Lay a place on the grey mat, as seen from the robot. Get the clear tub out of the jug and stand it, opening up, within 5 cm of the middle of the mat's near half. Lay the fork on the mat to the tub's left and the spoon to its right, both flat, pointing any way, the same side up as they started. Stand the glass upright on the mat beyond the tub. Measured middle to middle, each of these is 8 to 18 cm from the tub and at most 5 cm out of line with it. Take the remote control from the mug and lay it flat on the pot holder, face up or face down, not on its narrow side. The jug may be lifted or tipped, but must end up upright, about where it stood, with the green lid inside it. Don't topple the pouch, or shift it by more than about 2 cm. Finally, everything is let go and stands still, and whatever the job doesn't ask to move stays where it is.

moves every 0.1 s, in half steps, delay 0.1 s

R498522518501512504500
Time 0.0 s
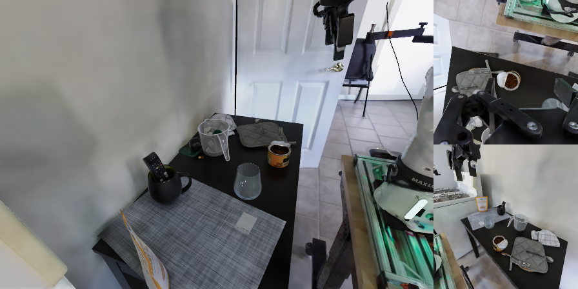C533 R579531391525595520486524404081e672471333

R494544536503526507500
R492566552504536511500
R492580563502542512500
R493584567502544512500
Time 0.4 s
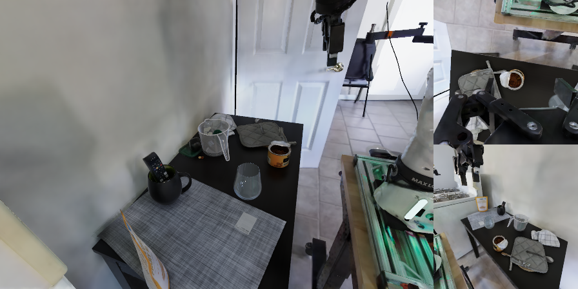C533 R578537395524595518475524406081e670470332

R491582567505546513500
R490582566505546513500
R492580565507546512500
R492580565507546512460
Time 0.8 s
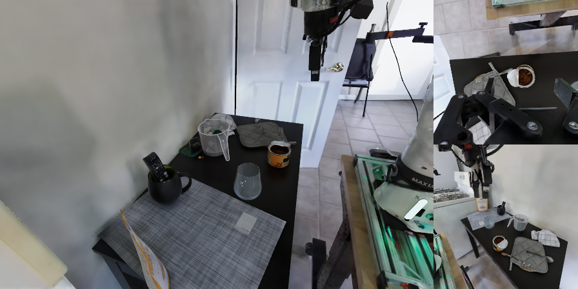C533 R577549404522597514453523415081e664467333

R494582564507546512460
R494582564507546512460
R494584564504546511467
R493584562504546511476
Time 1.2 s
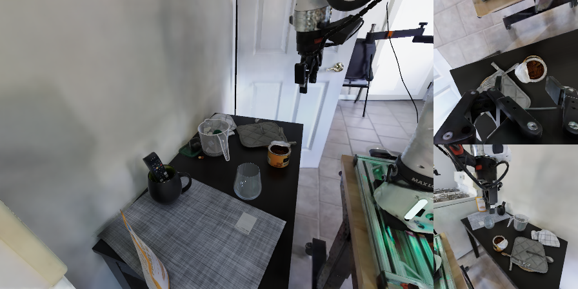C533 R576561412518598511434521428057e656464335

R493584562504546511485
R493586560504546511493
R492586559504546511500
R493588556504546511500
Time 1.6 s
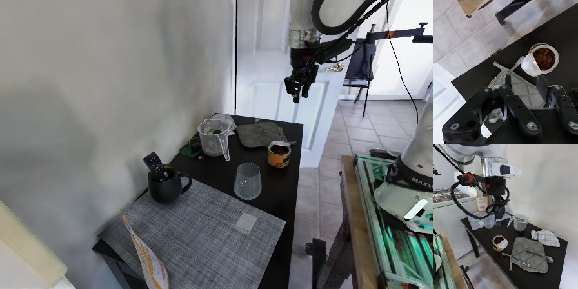C533 R575573421515598510418517445037e648461341

R493590556505546513500
R493592554505546513500
R494592551503546514500
R495592549502546512500
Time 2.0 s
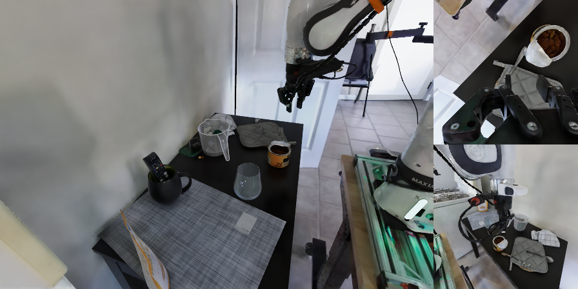C533 R574587429510599510406513467037e637459350

R494594547503548514500
R493596545503548514500
R492594541503546514500
R494570530502534510500
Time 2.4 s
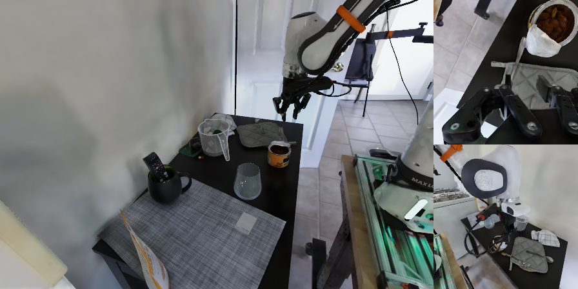C533 R573601435506599510401507489037e627460359

R495562526501532508500
R495554526501530508500
R493548526501528508500
R495542526501524508500
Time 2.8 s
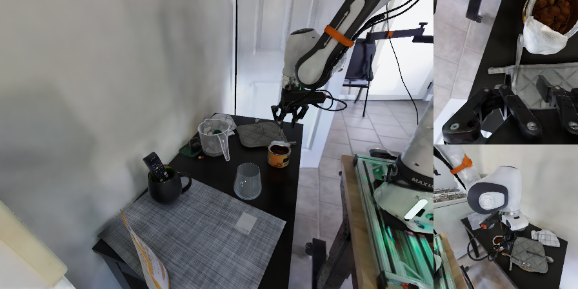C533 R573610437503599510400503503037e620462367

R496536523502518506500
R497530520501512504500
R496526518501510502500
R496522518501508502500
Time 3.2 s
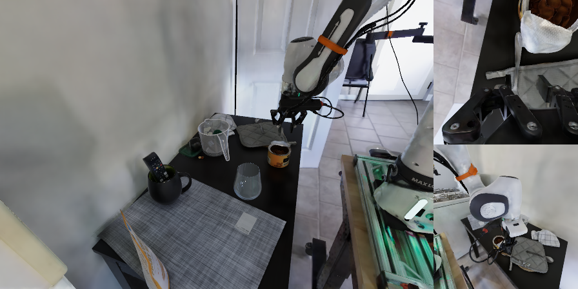C533 R573614438502599510400502508037e616463371

R496522518501508504500
R497520516501508504500
R497520516501508502500
R499514513501506502500
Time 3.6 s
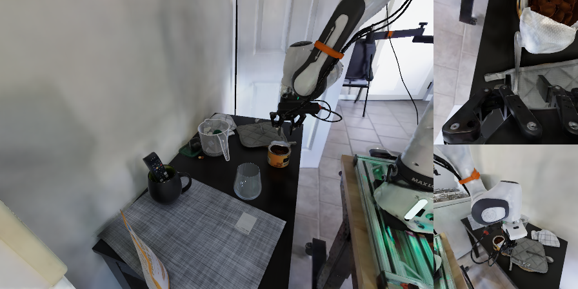C533 R573617439502599510401501510037e614464373

R497508514
R497504514
R498500511
R498500511
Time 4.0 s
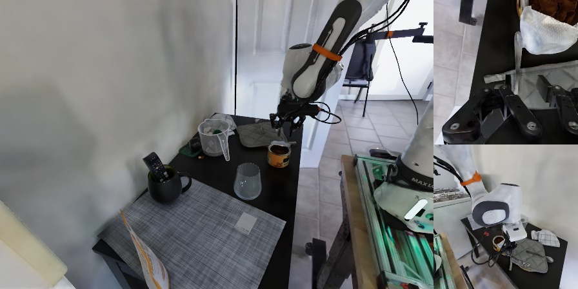C533 R573619439502599510401501511037e613465374

R498500511
R499500509
R500502506
R500502504
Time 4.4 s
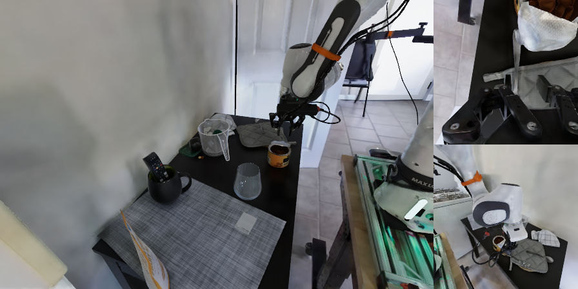C533 R572619441501599510401500513037e613465375

hold
hold
hold
hold
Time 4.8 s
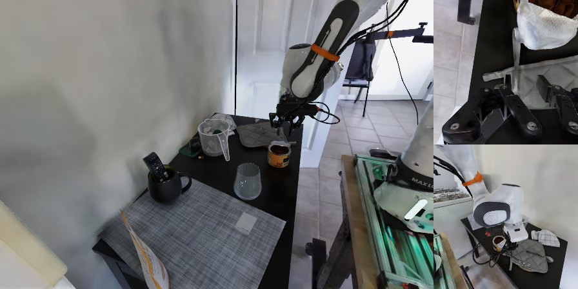C533 R572619441501599510401500513037e612466376

hold
R508520504502500499500
R514544508504498499500
R514556508
R513564506
R507550502
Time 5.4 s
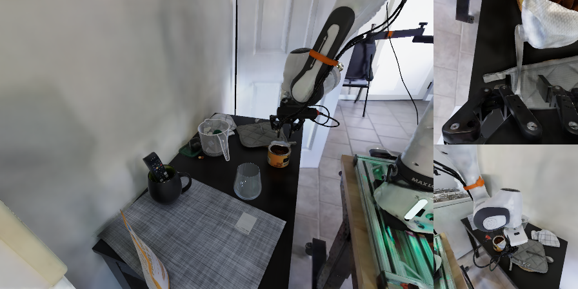C533 R574624442501599512401499514037e609468379

R501534504
R500516504
R498504505
hold
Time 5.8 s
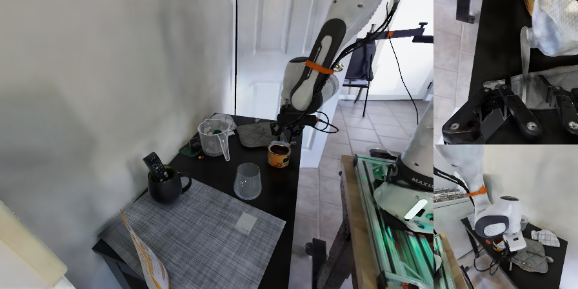C533 R574629442502599512401500514037e606471382

hold
R500498500502498499462
R500498500502498499462
R501498497502498499464
